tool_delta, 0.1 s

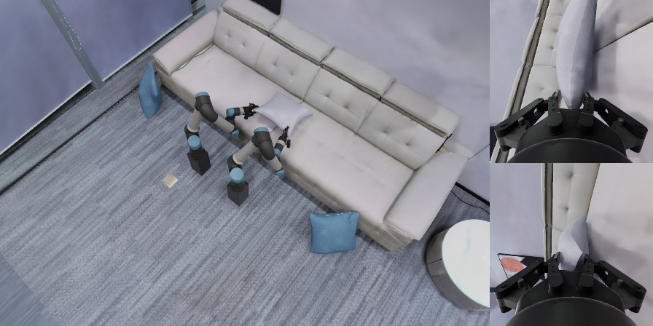R 374 2406 1562, 43 7 90, 9 99 -12, 45. L 100 2402 1783, 86 35 37, -18 88 -43, 45. Camera 2933, 0 89 45, 100 0 0

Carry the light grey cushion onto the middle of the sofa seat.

R495510504501499500461 L495513507500500501466
